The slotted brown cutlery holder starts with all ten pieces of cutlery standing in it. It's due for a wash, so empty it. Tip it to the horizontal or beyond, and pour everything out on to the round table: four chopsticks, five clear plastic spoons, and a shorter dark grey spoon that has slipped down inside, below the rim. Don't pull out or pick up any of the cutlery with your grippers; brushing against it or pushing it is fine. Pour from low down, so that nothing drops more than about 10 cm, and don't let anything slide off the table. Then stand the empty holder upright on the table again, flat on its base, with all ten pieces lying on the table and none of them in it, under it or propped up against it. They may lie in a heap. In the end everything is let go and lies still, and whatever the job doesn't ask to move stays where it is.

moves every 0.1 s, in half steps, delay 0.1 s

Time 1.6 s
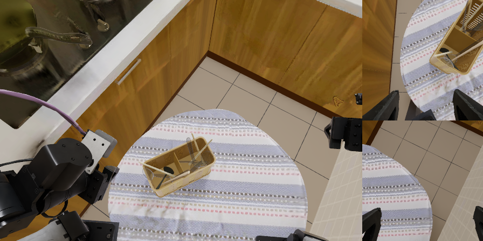C567 R599641302506589545600498491090 L460642282531584545586496448050

L551506467509512493500
L555508468509516491500
L559508472512518490500
L554508476511518492500
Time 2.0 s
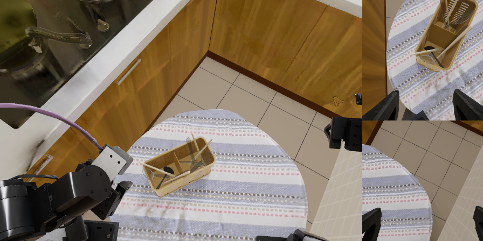C567 R599641302506589545600498491090 L470645274540582542577496436050

L558510478512522490500
L557510482514524488500
L551510485512522490500
L546506491514524490500
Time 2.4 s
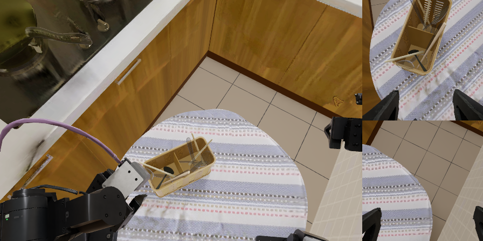C567 R599641302506589545600498491090 L478649269547579538567496426050

L543504494514526490500
L539508494511528492500
L534504491509526491500
L529500492507524491500
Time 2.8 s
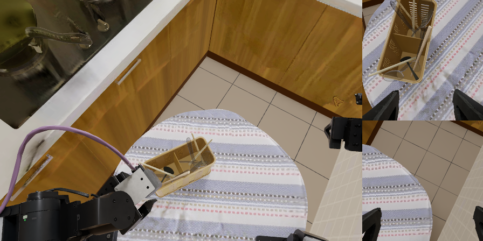C567 R599641302506589545600498491090 L482651269552577537560498420050

L525502496507522491500
L521504497507522491500
L520506499507522493500
L520504499507522491500
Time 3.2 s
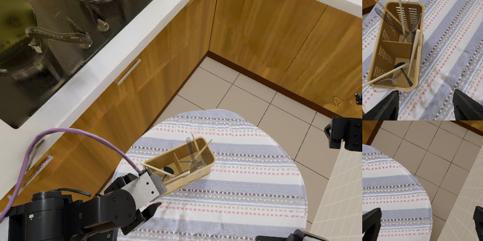C567 R599641302506589545600498491090 L485653268557575533551498414050

L520500499507520493500
L514496498505516493500
L512490498505510495500
L508492499503506494500
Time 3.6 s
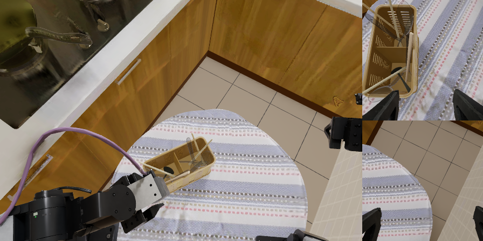C567 R599641302506589545600498491090 L487655268561574529545499411050

L506494501503504496500
L504494501
L502496500
hold
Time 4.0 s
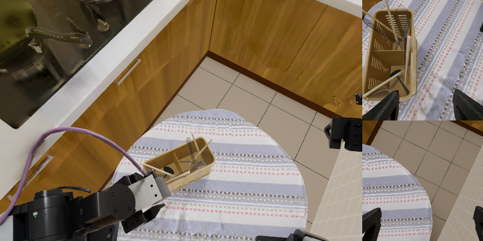C567 R599641302506589545600498491090 L488654268562573529543499410050

hold
hold
hold
L515524510
L529548521
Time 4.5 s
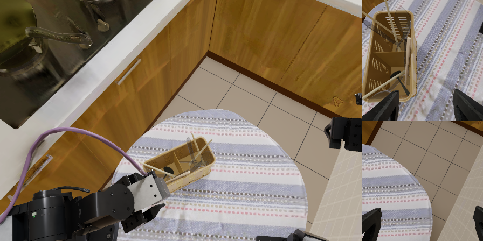C567 R599641302506589545600498491090 L488654268563572529542499409050

L530548519
L537548520
L547548521501502494500
L539536520501500492500
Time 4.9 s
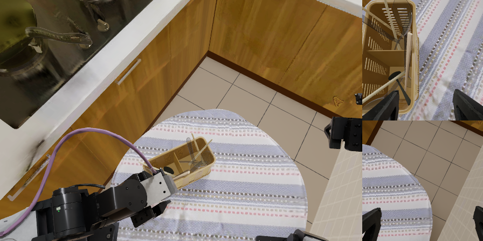C567 R599641302506589545600498491090 L492665271560574529543500410050

L539536520501500492500
L540532518503500490500
L536532518503500494500
L530532517
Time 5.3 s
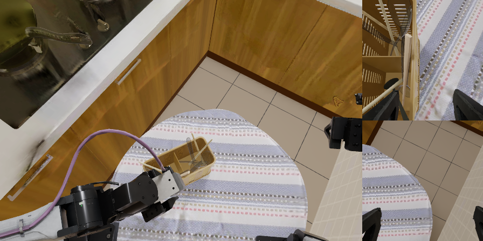C567 R599641302506589545600498491090 L496673274561574529544500410050

L526522518501500494500
L520516515501500494500
L516516513
L514512512
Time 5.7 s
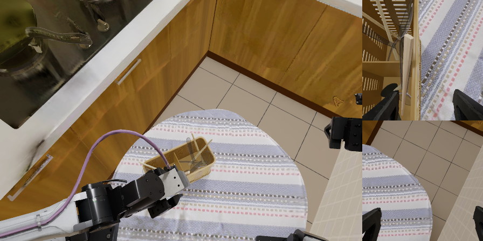C567 R599641302506589545600498491090 L499677276561573530544500410050

L510514512
L507510509
L505508509
L502506512
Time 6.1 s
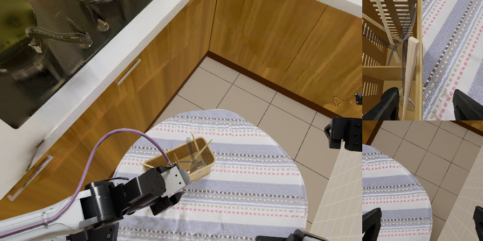C567 R599641302506589545600498491090 L499678278562572530544499410050

L498508514
L499510510
L499508504
L502506500
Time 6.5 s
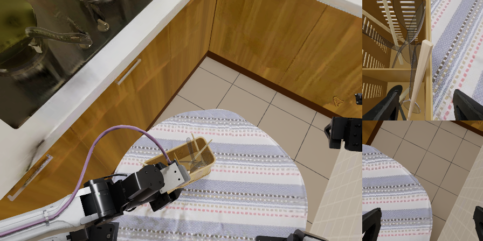C567 R599641302506589545600498491090 L499679280563572531544499410050

L502506498
L502506498
L502506498
L500506498
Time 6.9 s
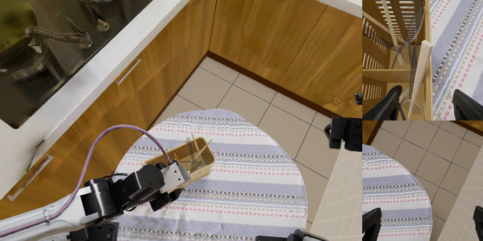C567 R599641302506589545600498491090 L499679280563572530544499410050

hold
hold
hold
hold
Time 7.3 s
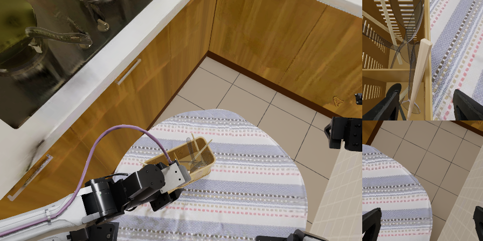C567 R599641302506589545600498491090 L499679280562572530544499410050

L500500500500500500460
L500500500500500500460
L500500500500500500469
L500500500500500500488
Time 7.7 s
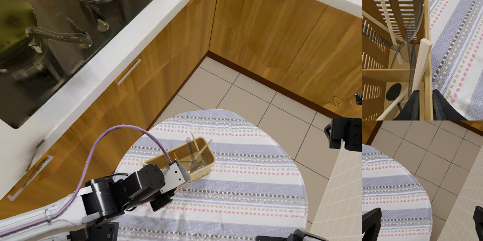C567 R599641302506589545600498491090 L499679280562572530544499410004

hold
hold
hold
L500480500
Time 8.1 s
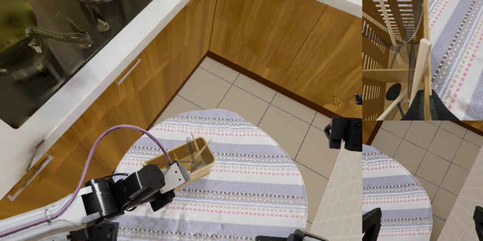C567 R599641302506589545600498491090 L499679280562572530544499410004

L500462500
L500444498500502502497
L501428496497502504497
L507422493499504506497
L509422491499506506497
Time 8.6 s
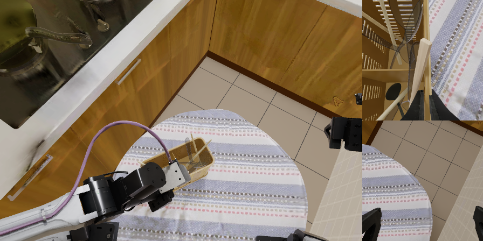C567 R599641302506589545600498491090 L498676279559576527543499410004

L509444495501504504497
L505464495
L503474496
L506472499
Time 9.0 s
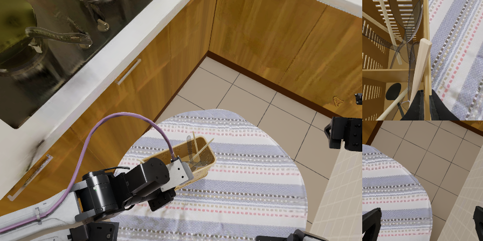C567 R599641302506589545600498491090 L498672278555579525542499409004

L512466502505502493497
L516466502505502491497
L514472504505502493497
L508484503
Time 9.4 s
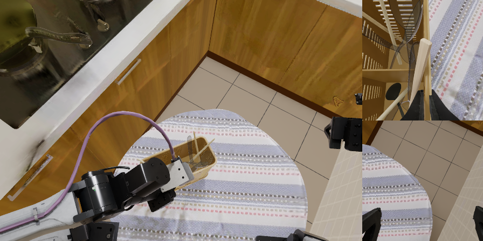C567 R599641302506589545600498491090 L499668278557578525541499409004

L504492503
L502496502
L502496502
L502496502
L502496502
L502496502
L502496502
L502496502
L502496502
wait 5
L500488490500510512497
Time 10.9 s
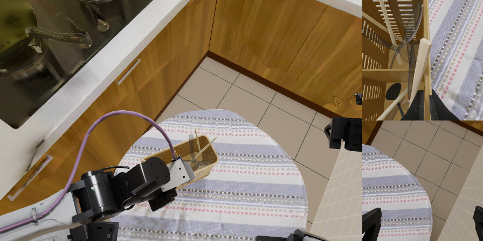C567 R599641302506589545600498491090 L499667278558577526541500409004

L501476480498520524497
L502478472501532535497
L493498469500538542497
L479524464501542549497
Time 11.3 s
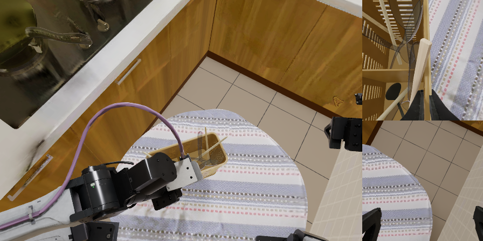C567 R599641302506589545600498491090 L504658277557579523530506405004

L473534464500546551497
L477532466503550547497
L480526469504552543497
L482524471506552541497
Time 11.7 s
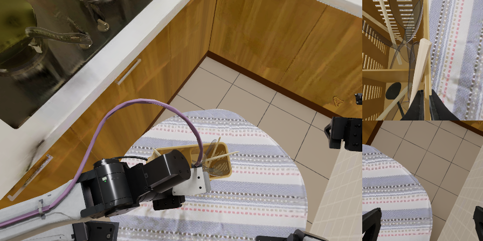C567 R599641302506589545600498491090 L504657275547587517508515401004

L482524471506554539497
L482526473507554537497
L481528477507554537497
L483528479507554537497
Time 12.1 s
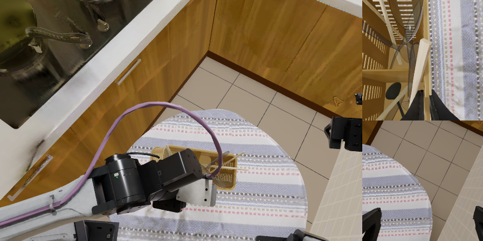C567 R599641302506589545600498491090 L505656273541590514485522404004

L485526480507556535497
L485526480507556535497
L483526481507554533497
L483528481509554534497
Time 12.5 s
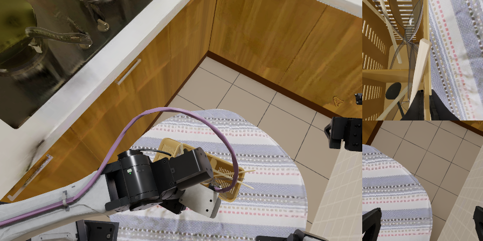C567 R599641302506589545600498491090 L508656272535593511455527415004

L482528485509554534497
L482528485511554536497
L481528489511552536497
L479528491513552536497
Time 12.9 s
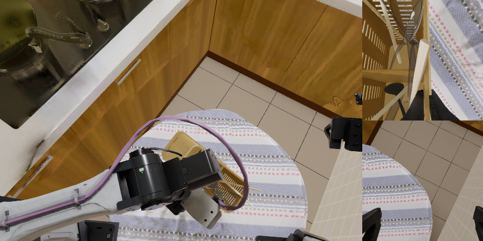C567 R599641302506589545600498491090 L510655272530595511433530432004

L479528493513552536497
L479530495514552539497
L479530495516550539497
L477534494518550539497
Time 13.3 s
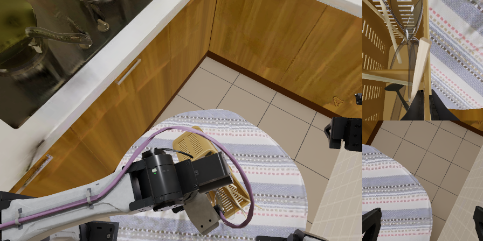C567 R599641302506589545600498491090 L512655272525596514416529454004

L474536496518548541497
L476538500520546541497
L477540503522544542497
L477544505524544542497
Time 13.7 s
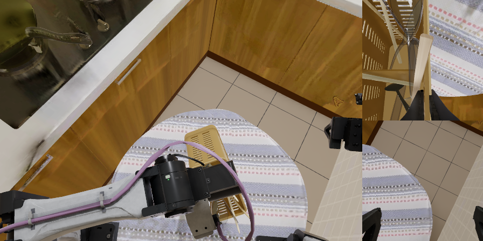C567 R599641302506589545600498491090 L513657272521596520406525476004

L475544504526542542497
L477548507530538543497
L476552511532536543497
L478558511536534544497
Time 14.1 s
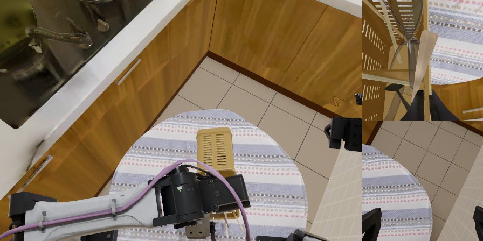C567 R599641302506589545600498491090 L514659272516593532401516503004

L476562515538530546497
L476560515544526545497
L477556517546524541497
L477552517551520538497
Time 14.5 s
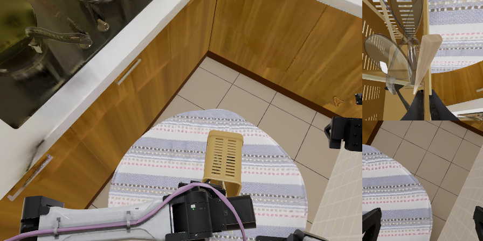C567 R599641302506589545600498491090 L515663272513588545402504519004

L479550519553518534497
L481546517558514531497
L483542518561510527497
L483536516560506521497
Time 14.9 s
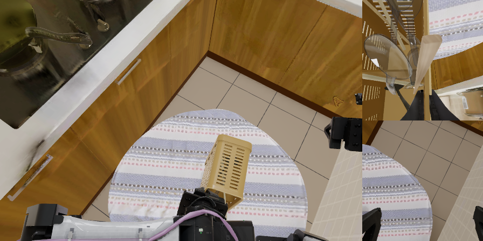C567 R599641302506589545600498491090 L517668271513577563405492530004

L484530514558504517497
L482524513554502514497
L482520511553500512497
L480518511549500507497
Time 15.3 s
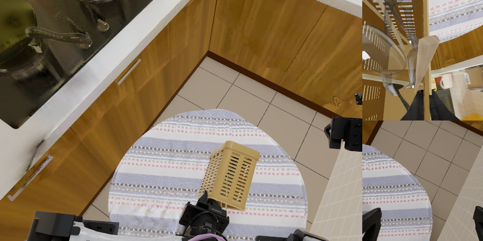C567 R599641302506589545600498491090 L519671270517560578407484533004

L476518511550498505497
L477518507548498503497
L479518505548498503497
L480520501546500501497
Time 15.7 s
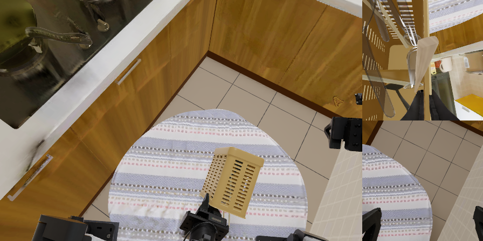C567 R599641302506589545600498491090 L520673268521546586407483532004

L478520501547500499497
L476520498545500499497
L478518499543500498497
L478516501541500498497
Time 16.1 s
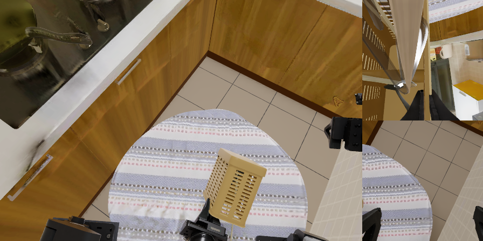C567 R599641302506589545600498491090 L521676265526534591407485532004

L476516500538500500497
L479514505536498501497
L483514508534496503497
L492512523531492507497
